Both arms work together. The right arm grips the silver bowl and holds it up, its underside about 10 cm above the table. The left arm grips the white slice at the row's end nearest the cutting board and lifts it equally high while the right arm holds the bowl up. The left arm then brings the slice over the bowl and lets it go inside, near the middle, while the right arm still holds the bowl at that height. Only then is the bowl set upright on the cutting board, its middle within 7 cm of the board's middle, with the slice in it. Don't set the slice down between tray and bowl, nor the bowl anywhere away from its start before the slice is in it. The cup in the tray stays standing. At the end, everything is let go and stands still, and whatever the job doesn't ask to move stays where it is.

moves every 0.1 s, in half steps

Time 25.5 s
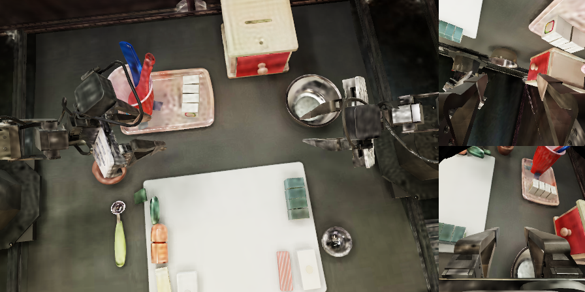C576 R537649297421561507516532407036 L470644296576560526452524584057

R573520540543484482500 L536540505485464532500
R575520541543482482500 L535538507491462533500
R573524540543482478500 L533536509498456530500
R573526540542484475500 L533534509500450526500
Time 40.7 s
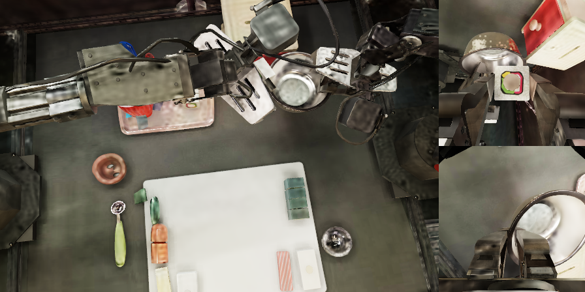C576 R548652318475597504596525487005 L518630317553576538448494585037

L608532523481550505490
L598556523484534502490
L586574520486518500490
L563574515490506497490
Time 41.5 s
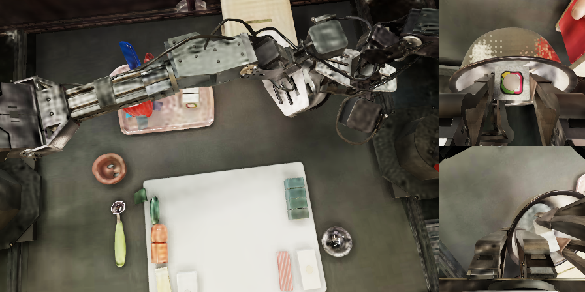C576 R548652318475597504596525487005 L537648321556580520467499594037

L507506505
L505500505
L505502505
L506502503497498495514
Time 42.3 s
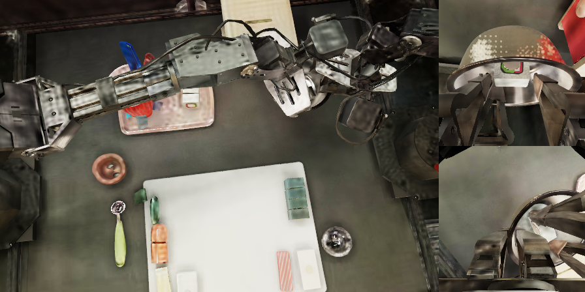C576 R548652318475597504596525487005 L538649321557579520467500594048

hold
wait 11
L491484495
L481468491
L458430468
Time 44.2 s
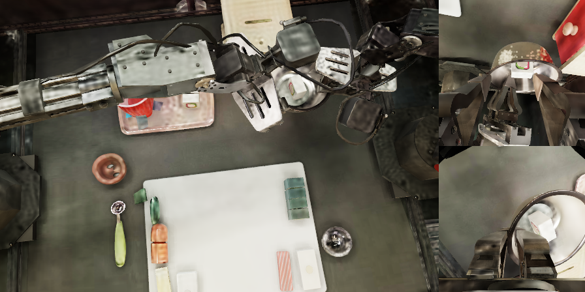C576 R548652318475597504596525486005 L521636309556581520465501594048

R482502455 L403448382503504496500
R463502416 L401462384
R450502392 L398470387
R442504379 L398480387
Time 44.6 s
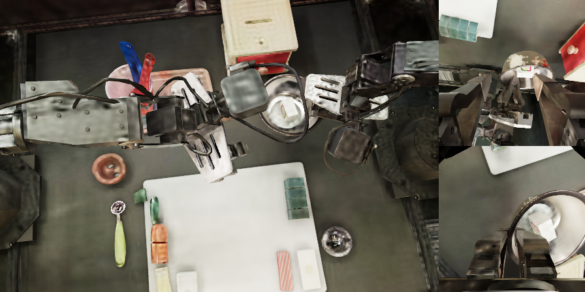C576 R542653303476597503596525485005 L503630289557580520465502594048

R436500376 L398488387
R436504376 L402492390504506501500
R436506376 L403496394504506501500
R438508377 L424502421
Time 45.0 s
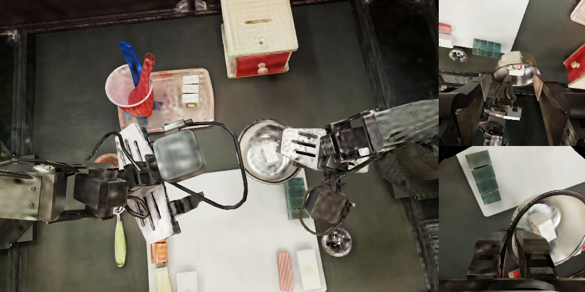C576 R532654281476597504596524485005 L486627270558579519466503594048

R436512376 L445504444504504503500
R436518376 L471508474
R438524378 L487506490
R444532391 L494508497
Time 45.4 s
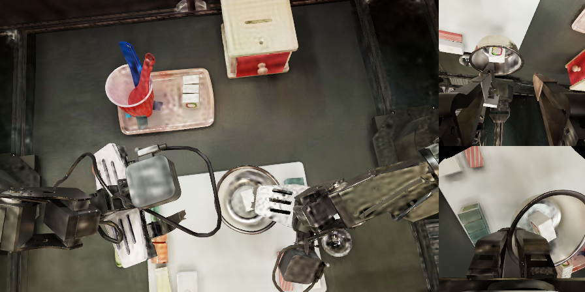C576 R522659260476597504596524486005 L481627265558579519466502594048

R450542404 L498506498
R459550430 L500506498
R467554449 L500508500
R478550469 L500506498
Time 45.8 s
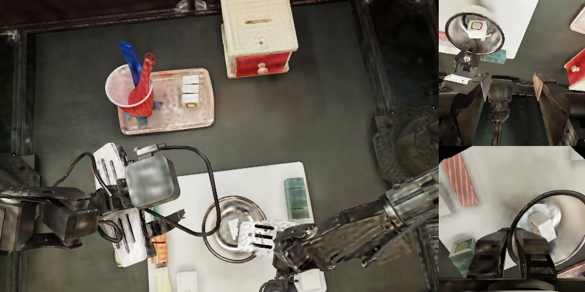C576 R517670249477597505596524487005 L481627265558579519466502594048

R485542480 L501504496
R489528488 L500504498
R493518493 L500506500
R497508495 L500504498
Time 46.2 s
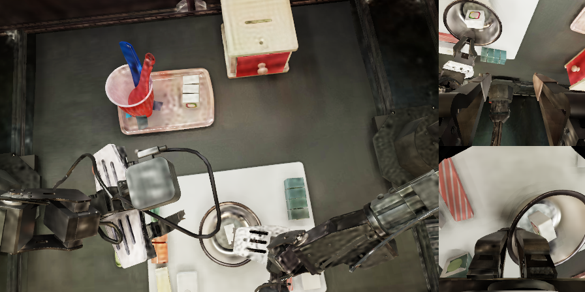C576 R515675247475597504596525487005 L481628265558579520467501594048

hold
hold
hold
hold
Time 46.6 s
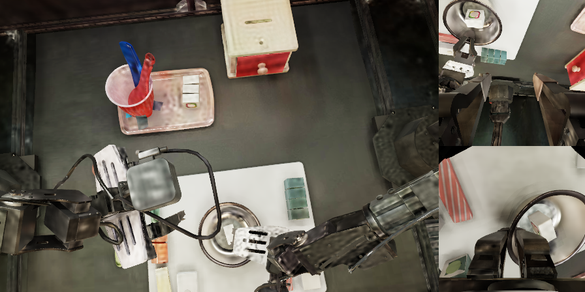C576 R515676247475597504596526487005 L481628265558579519467501594048

R502500500500500500521
R500496500500500502521
R500498500500502500515
R498496498
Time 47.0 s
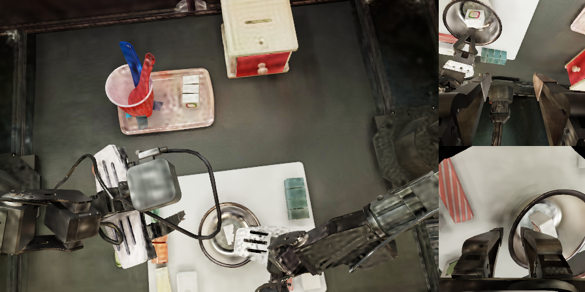C576 R515676247475597504596526487025 L481628265558579520467501594048

R498496500
R498496500
hold
R498496500
R496496499
R505474497
R513452496
R529418492
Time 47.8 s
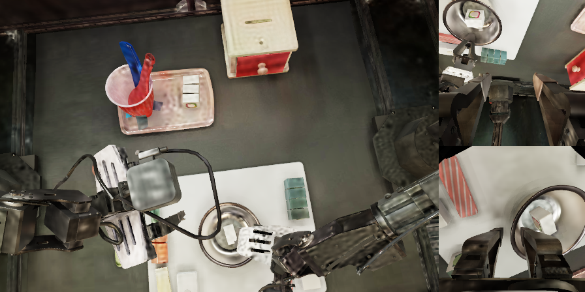C576 R517671247476597505596525486025 L481628264558579520467501594048

R544398488
R544416488498498502525
R536442491498498502525
R521474497500500500514
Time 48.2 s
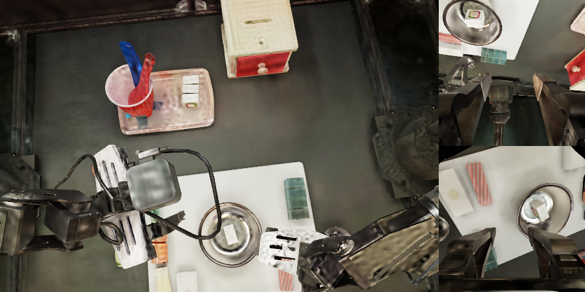C576 R523658245474596504596526486048 L481628264558579520467501594048

R512492502
R506502503
R504502501
hold
R502504502
R504504503
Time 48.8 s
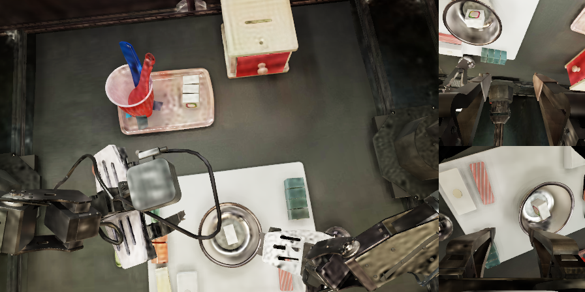C576 R525657245474597504596526486049 L481628264558579520467501594048

hold
hold
hold
hold
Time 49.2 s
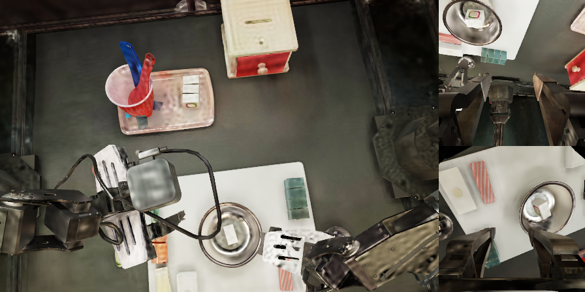C576 R525657245475597505596526486049 L481628264558579520467501594048

hold
hold
hold
hold
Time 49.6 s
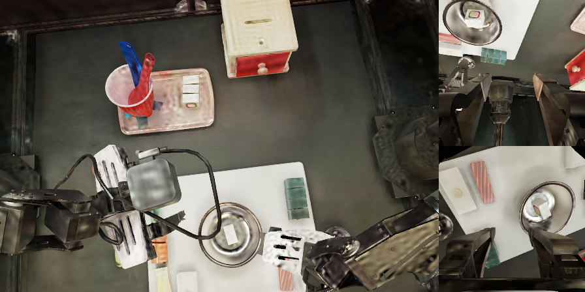C576 R525658245474597504596526486049 L481628264558579520467501594048

hold
hold
hold
hold
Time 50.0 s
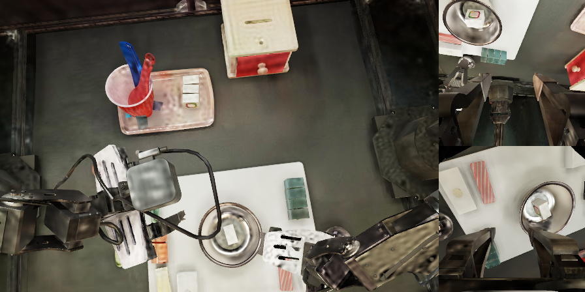C576 R525658245474597504596526486049 L481628264558579520467501594048

done
